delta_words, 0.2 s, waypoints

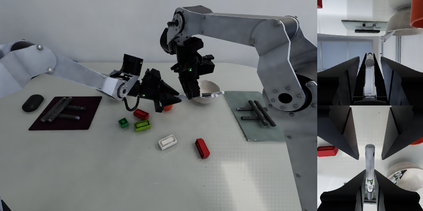R 113 315 359, 21 98 3, -12 0 99, 13. L 69 317 354, 93 35 11, -12 0 99, 35. Camera 463, 0 71 70, 100 0 0

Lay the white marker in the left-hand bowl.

R left 1 near 1 tipaway 0 close 13 L tipaway 0 close 3
